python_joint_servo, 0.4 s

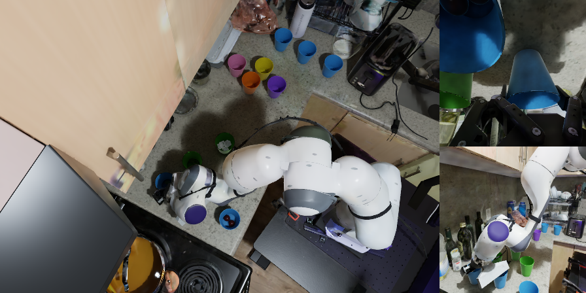R joints 23 37 6 -110 -87 155 116, 606 313 67, 58 -10 -81, 18 98 0, 78. Camera 285 389 1424, 17 -22 -96, -79 -61 0
arm.servo_j([0.406, 0.648, 0.111, -1.927, -1.518, 2.700, 2.025])
arm.gripper.move(0.078)

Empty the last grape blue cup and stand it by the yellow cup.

arm.servo_j([0.396, 0.652, 0.116, -1.921, -1.501, 2.711, 1.994])
arm.gripper.move(0.038)
